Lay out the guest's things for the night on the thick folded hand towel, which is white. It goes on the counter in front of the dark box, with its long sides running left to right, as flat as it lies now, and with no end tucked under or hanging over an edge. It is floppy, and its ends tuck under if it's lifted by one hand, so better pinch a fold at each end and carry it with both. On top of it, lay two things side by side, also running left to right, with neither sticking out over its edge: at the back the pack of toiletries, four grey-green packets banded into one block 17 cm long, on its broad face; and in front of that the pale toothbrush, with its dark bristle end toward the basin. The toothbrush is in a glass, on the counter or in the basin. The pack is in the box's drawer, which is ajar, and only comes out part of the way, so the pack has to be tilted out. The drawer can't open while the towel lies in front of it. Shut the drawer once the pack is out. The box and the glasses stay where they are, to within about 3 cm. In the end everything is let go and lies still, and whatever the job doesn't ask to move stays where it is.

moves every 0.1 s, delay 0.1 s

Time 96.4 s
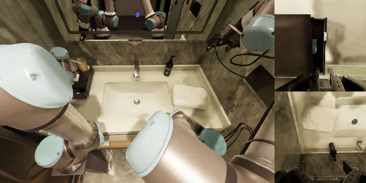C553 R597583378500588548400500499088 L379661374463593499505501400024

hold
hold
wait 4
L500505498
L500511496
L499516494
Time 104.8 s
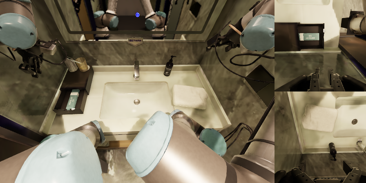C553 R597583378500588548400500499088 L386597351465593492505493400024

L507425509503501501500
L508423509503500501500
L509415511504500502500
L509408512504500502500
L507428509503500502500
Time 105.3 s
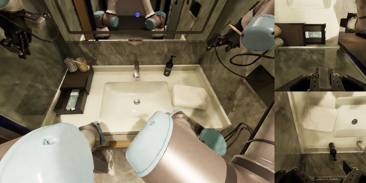C553 R597583378500588548400500499088 L388573354464593495504497400024

L507426509503500501500
L505447506
L504463505
L503478503
L502489502
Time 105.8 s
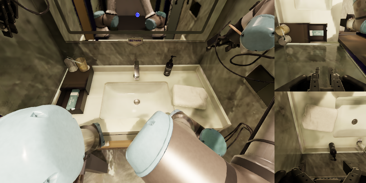C553 R597583378500588548400500499088 L390554356463593498504499400024

L501494501
L501497501
hold
hold
hold
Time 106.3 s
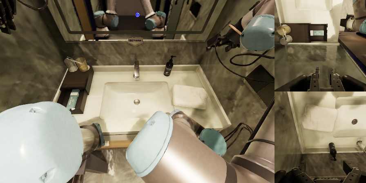C553 R597583378500588548400500499088 L390552356463593498504500400024

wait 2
R499500501
R496499505499500501500
R492497512498500502500
R486496521496499504500
R478495531495499505500
R469495542493499506500
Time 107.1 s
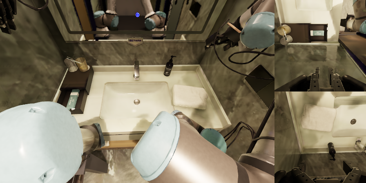C553 R595582380498588547400499499088 L390552356463593498504500400024

R457497552492499506500
R444500561491499506500
R428505570489499506500
R409511576488499505500
R389519579488499504500
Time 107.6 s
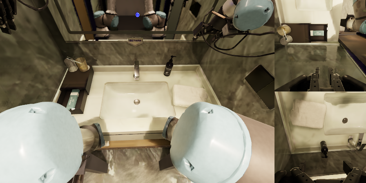C553 R581582396492592539400492498088 L390552356463593498504500400024

R408517560491499502500
R390524558491499501500
R370532553491499500500
R392528540493499499500
R367537536493499498500
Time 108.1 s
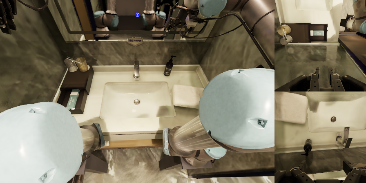C553 R550588416489595528401489498088 L390552356463593498504500400024

R399529524495499498500
R370540518495499498500
R399532511497500498500
R366545502496500497500
R396536499498500498500
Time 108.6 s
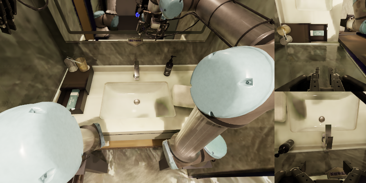C553 R515598424490597523400491498088 L390552356463593498504500400024

R363549486498500497500
R394539486498500497500
R363553470499499496500
R395542474499499497500
R367556455500499497500
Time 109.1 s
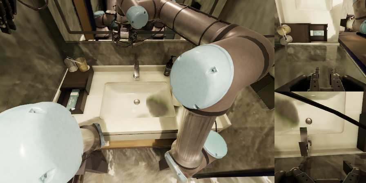C553 R479611421494598520400494498088 L390552356463593498504500400024

R398544463
R374557442501500497500
R404545453
R385557432501500497500
R413544445
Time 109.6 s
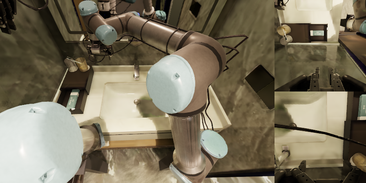C553 R444626409496598520400497498088 L390552356463593498504500400024

R397556425502499498500
R423543441
R412553423503499498500
R408559410503499499500
R427548425
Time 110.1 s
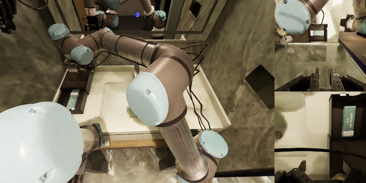C553 R417641389498598522400499497088 L390552356463593498504500400024

R428551419503499499500
R436548421503499499500
R444544426
R456536440
R471524459
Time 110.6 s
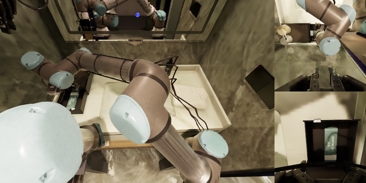C553 R393657363499597525400500496088 L390552356463593498504500400024

R483515475
R491508487
R496504494
R498502497
R499501499
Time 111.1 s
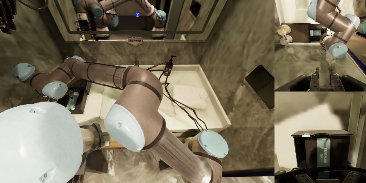C553 R389660357499597525400500496088 L390552356463593498504500400024

hold
hold
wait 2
R500506502500500500476
R500512503500500500476
R500517504500499500476
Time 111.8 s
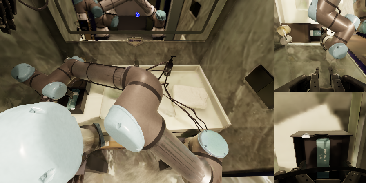C553 R389661357499597526400500496088 L390552356463593498504500400024

R501522505
R501524506500499500485
R501525507
R501525507
R501524506
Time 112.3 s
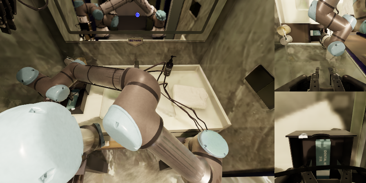C553 R389667358499597526400500495064 L390552356463593498504500400024

R501523506
R501521506
R501520505
R501518505
R501517505
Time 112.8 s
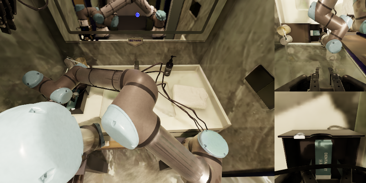C553 R389673360499597526400500495064 L390552356463593498504500400024

R501515504
R501514504
R501513504
R501512503
R501511503
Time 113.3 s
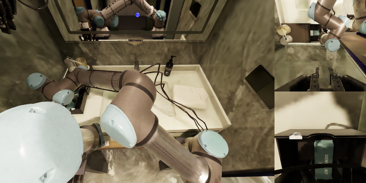C553 R389677361499597526400500495064 L390552356463593498504500400024

R501510503
R501509503
R501508502
R501507502
R501507502
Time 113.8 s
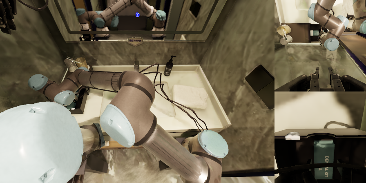C553 R388680362499597526400500495064 L390552356463593498504500400024

R502506502
R502506502
R502506502
R501505502
R501505502
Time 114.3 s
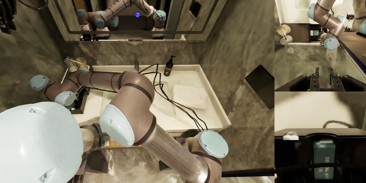C553 R389681362499597526400500495064 L390552356463593498504500400024

R501505502
R501505502
R501505502
R501505502
R501505501
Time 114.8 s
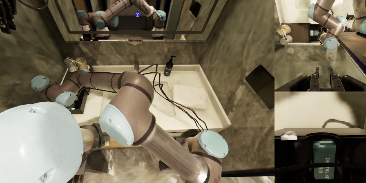C553 R389683362499597526400500495064 L390552356463593498504500400024

R501504501
R501503501
R501503501
R501502501
R501502501
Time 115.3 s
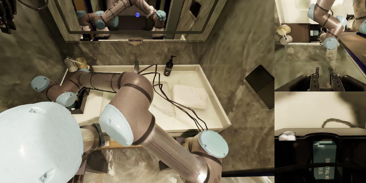C553 R389683363499597526400500495064 L390552356463593498504500400024

hold
hold
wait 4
R500499499500499500460
R500498499500499500460
R500498499500500500460
